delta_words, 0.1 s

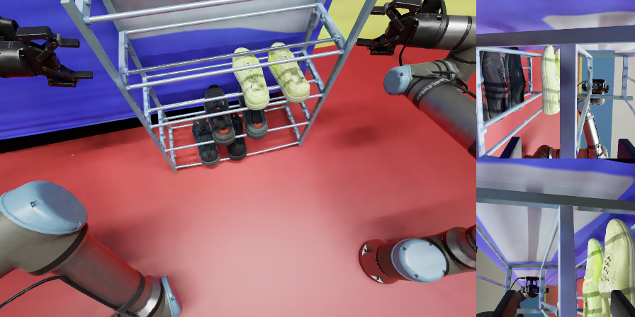R 332 394 576, -94 13 30, 15 99 3, 87. L -371 396 454, 94 23 25, 22 -97 5, 87. Camera 928, 0 90 43, 100 0 0

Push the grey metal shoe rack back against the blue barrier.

done
